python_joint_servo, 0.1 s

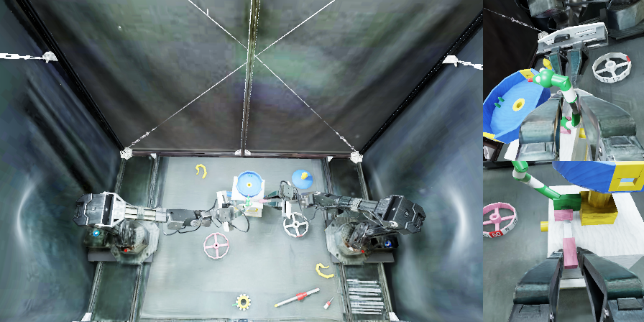R joints -34 -9 55 -54 -31 38, 140 -91 144, 10 90 -43, 99 -11 0, 13. L joints 6 -4 39 147 24 -130, 97 -8 223, 31 -92 -25, -90 -20 -38, 10. Camera -230 48 1236, 46 -3 -89, 0 -100 3
right.servo_j([-0.593, -0.148, 0.966, -0.936, -0.547, 0.665])
right.gripper.move(0.013)
left.servo_j([0.098, -0.074, 0.687, 2.561, 0.412, -2.270])
left.gripper.move(0.010)

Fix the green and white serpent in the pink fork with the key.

right.gripper.move(0.000)
left.servo_j([0.099, -0.065, 0.694, 2.585, 0.421, -2.295])
left.gripper.move(0.000)
